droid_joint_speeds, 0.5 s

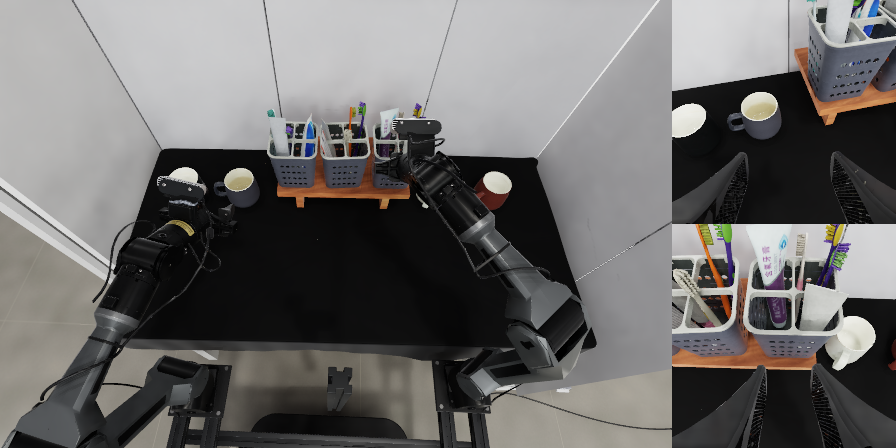R joints 36 87 -94 -30 65 40, 379 -149 314, 72 0 -69, 0 -100 1, 29. L joints -16 55 -53 5 36 -4, 302 239 266, 80 -17 -57, -21 -98 -1, 59. Camera -95 10 883, 50 -2 -87, -1 -100 2

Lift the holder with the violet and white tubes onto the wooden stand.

[0.09, -0.10, 0.13, -0.06, 0.03, 0.10, 0.70, 0.00, 0.00, 0.00, 0.00, 0.00, 0.00, 0.40]
